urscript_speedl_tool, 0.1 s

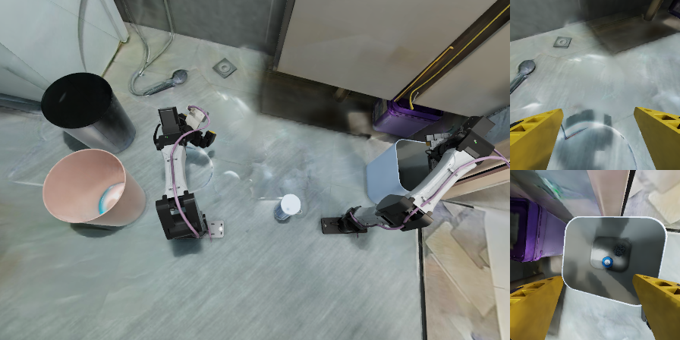R 699 728 336, 39 90 22, 3 22 -97, 94. L -128 847 484, 42 64 64, 84 1 -55, 94. Camera 1045, 9 93 35, 100 -10 0

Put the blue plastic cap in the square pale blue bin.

halt
